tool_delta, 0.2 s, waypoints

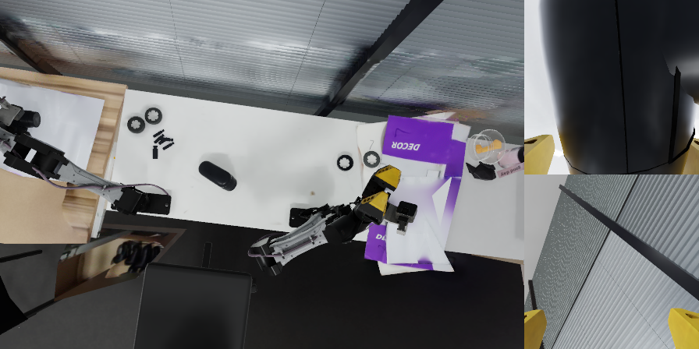R 352 852 58, 14 -86 48, 54 47 69, 79. L -738 1352 244, 0 100 -4, 95 -1 -30, 78. Camera 1390, 8 99 9, 100 -8 0

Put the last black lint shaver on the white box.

R500499500499500501501 L513502499500503502501
